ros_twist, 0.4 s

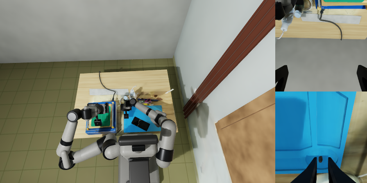R 413 101 20, 14 3 -99, -2 100 3, 14. L 276 248 444, 57 -4 -82, 0 100 -5, 89. Camera -115 8 1382, 47 -1 -88, -3 -100 0

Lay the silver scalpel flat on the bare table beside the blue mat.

right_twist: {linear: {x: -0.018, y: -0.094, z: 0.079}, angular: {x: -0.02, y: 0.07, z: 0.39}}
right_gripper: {position: 0.014}
left_twist: {linear: {x: 0.000, y: 0.000, z: 0.000}, angular: {x: 0.00, y: 0.00, z: 0.00}}
left_gripper: {position: 0.089}
